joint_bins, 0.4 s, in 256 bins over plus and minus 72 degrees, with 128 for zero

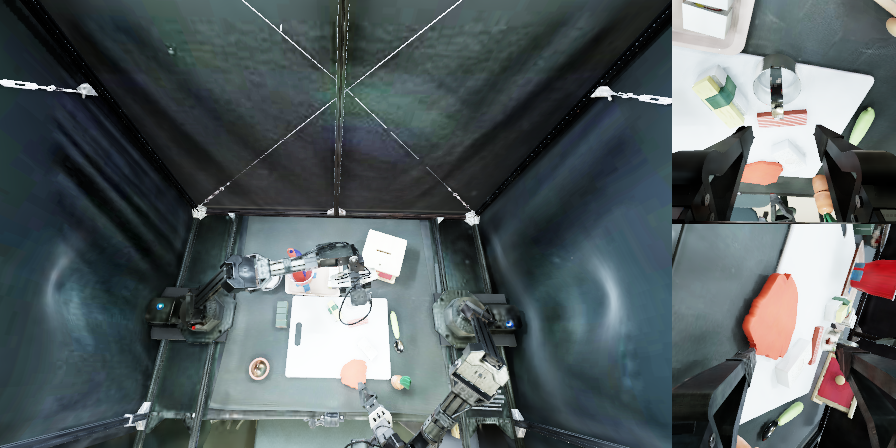R joints 55 35 -1 -52 85 39, -233 -98 65, 68 48 -55, 44 33 83, 62. L joints 15 38 -36 -21 85 94, 64 -70 121, -33 -11 -94, 20 -98 4, 50. Camera -169 8 1127, 44 -1 -90, 2 -100 2

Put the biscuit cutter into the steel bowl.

128 128 128 128 128 128 255 128 129 130 128 125 129 197
